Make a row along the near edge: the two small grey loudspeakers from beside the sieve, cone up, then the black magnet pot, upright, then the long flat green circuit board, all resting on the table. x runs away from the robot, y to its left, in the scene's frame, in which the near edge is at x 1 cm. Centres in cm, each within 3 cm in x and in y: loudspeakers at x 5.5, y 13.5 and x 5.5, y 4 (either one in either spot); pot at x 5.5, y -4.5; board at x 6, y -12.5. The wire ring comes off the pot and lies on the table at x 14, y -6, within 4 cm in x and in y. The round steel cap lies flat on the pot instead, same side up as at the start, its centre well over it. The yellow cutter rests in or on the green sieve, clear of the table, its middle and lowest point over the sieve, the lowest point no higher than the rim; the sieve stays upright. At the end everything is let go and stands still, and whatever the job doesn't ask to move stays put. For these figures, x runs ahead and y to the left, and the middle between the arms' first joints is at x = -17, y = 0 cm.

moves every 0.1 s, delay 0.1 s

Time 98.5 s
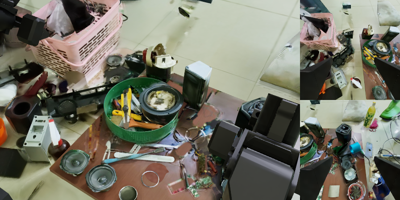C545 R553620337537569563586500449086 L424605416538568563585502448086

hold
hold
hold
hold
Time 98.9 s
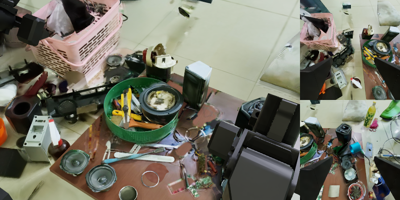C545 R553620337537569562586500449086 L424605416538568563585502448086

hold
hold
hold
hold
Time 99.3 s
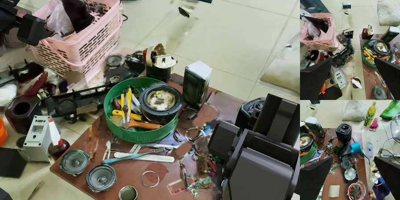C545 R553620337537569562586500449086 L424605416538568563585502448086

hold
hold
hold
hold
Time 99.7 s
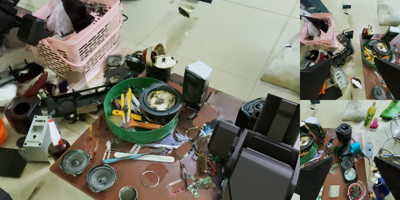C545 R553620337537569562586500449086 L424605416538568563585502448086

done
